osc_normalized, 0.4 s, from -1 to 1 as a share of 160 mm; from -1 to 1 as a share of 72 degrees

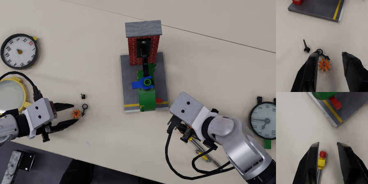R 253 -111 76, 18 49 -85, 91 -40 -4, 26. L 224 147 58, 43 -74 -52, -85 -52 3, 31. Camera 142 -30 848, 20 4 -98, 18 -98 0

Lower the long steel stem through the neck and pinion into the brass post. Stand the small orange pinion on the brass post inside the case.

[-0.072, -0.116, -0.085, -0.263, 0.147, -0.063, 0.38, -0.048, 0.111, -0.124, -0.010, -0.013, 0.020, 0.22]
